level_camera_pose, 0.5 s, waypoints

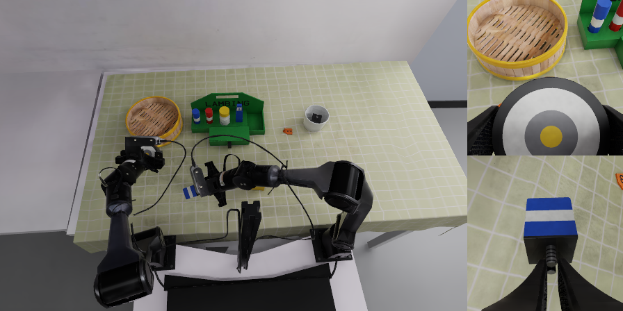R -99 876 362, -60 78 16, -32 -42 85, 7. L -277 805 452, 5 67 74, 100 0 -7, 76. Camera 991, 0 88 48, 100 0 0
R475719340440578516468458585007 L431701363505567574600500493076

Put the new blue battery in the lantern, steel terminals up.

R505705347478589540414463535000 L431701363505567574600500493035
